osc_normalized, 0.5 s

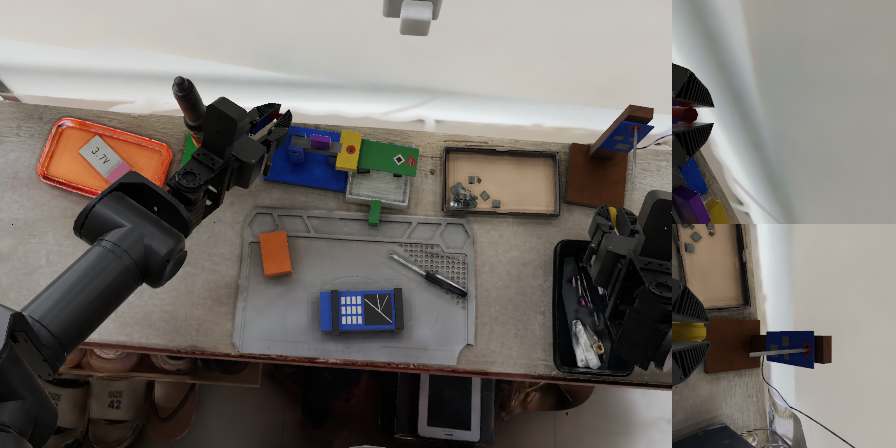R 440 -319 170, 71 -10 -70, -14 -99 0, 15. L 607 152 88, 74 -46 -50, -53 -85 0, 13. Camera 155 48 1155, 26 1 -97, 4 -100 0

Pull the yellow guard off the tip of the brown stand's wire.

[-0.059, 0.299, -0.328, -0.004, -0.049, 0.147, 1.00, -0.004, 0.000, -0.081, 0.000, 0.000, 0.000, 1.00]
